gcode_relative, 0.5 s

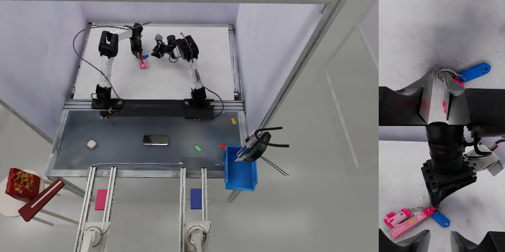R 400 22 79, 26 94 -22, 96 -24 11, 29. L 421 139 15, 21 2 -98, 11 -99 0, 15. Camera -867 -251 1406, 45 1 -89, 1 -100 0

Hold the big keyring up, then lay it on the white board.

T1 G91 G1 X0.0 Y0.0 Z0.0 A0.0 B0.0 C0.0 S27.7
T2 G91 G1 X0.0 Y-0.1 Z0.4 A-0.3 B0.3 C0.0 S0.0
